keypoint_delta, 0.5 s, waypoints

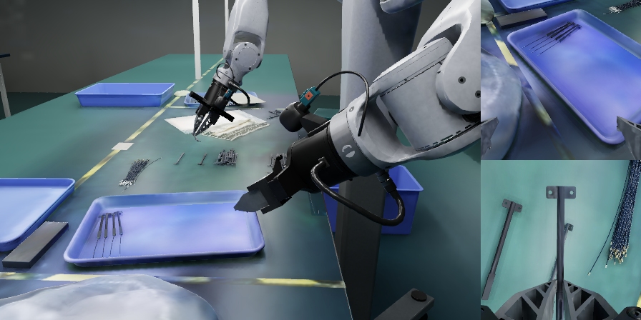R -127 319 1118, -55 81 -19, -79 -58 -20, 3. L 25 236 506, -65 61 45, 55 -4 84, 83. Camera 398, 0 34 94, 100 1 0

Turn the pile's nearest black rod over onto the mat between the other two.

R488490468452408407476400408
